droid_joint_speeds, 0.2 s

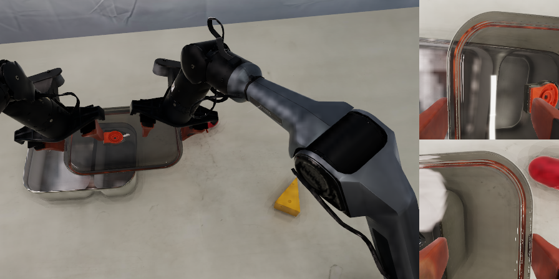R joints 33 130 -106 23 59 25, 385 39 81, 3 38 -93, -1 -93 -38, 70. L joints -8 108 -75 -17 56 -1, 378 199 96, 12 -24 -96, 5 -97 25, 70. Camera -12 -3 729, 49 -6 -87, -12 -99 0

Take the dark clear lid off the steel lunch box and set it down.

[0.10, -0.11, -0.06, -0.26, 0.09, 0.21, 0.30, 0.09, -0.18, 0.20, -0.23, -0.13, 0.24, 0.30]
